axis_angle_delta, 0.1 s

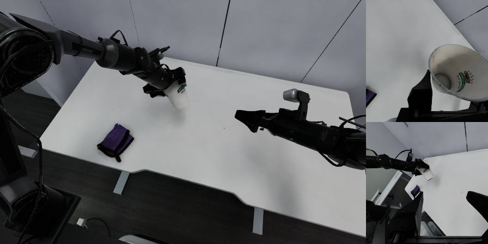R 341 -125 237, 43 79 -43, 52 -61 -60, 99. L 439 127 164, 45 -29 -85, 36 -81 47, 75. Camera 13 -22 685, 49 13 -86, 26 -97 0

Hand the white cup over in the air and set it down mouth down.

right gripper: 10.0
left position: -1.0 -4.4 1.0; rotation: -0.78 0.59 0.23 15.5; gripper: 7.3
